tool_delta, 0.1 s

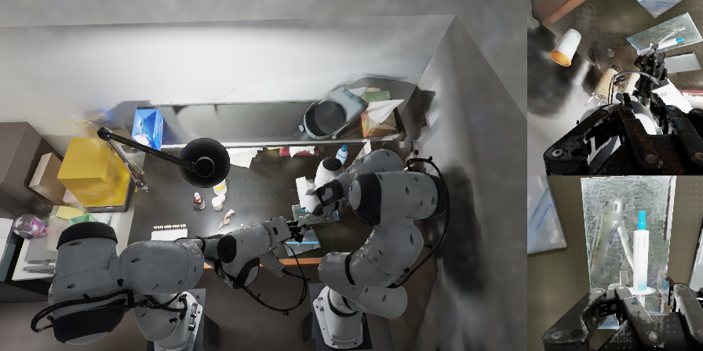R 239 1220 595, 0 100 0, -13 0 99, 39. L 119 969 400, 63 63 45, -75 33 58, 28. Camera 1259, 0 85 53, 100 0 0

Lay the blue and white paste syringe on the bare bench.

R499502508500500500499 L500500500500500500501
